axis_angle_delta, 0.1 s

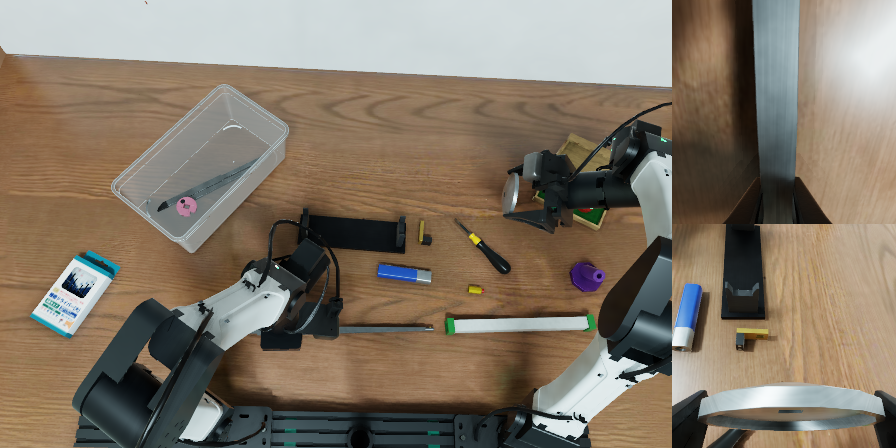R 379 -238 178, 22 77 -60, 98 -14 17, 76. L 170 142 20, -3 2 -100, -100 -5 2, 14. Camera -23 57 933, 41 0 -91, 4 -100 2

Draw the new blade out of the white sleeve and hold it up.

right position: 0.0 0.0 0.0; rotation: 0.98 -0.15 0.09 0.1; gripper: 6.2
left position: 0.2 -0.1 0.4; rotation: -0.54 -0.80 0.26 1.7; gripper: 0.0
